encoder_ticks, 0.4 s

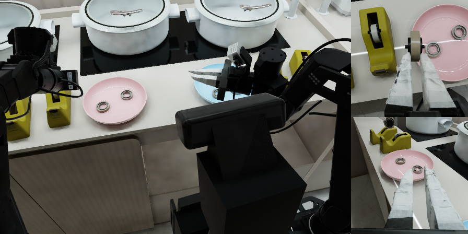R joints 15 112 -37 -76 42 0, 387 -104 173, 52 85 0, 85 -52 0, 16. L joints -14 109 -87 20 -2 -1, 466 221 161, 71 -18 -69, -23 -97 1, 10. Camera -124 101 658, 61 -18 -77, -28 -96 0
2224,3320,1631,1182,2526,2045,16,1890,3294,1058,2273,2027,2040,10

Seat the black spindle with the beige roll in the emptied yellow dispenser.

2217,3314,1637,1187,2536,2045,17,1992,3322,1027,2291,1993,2079,0
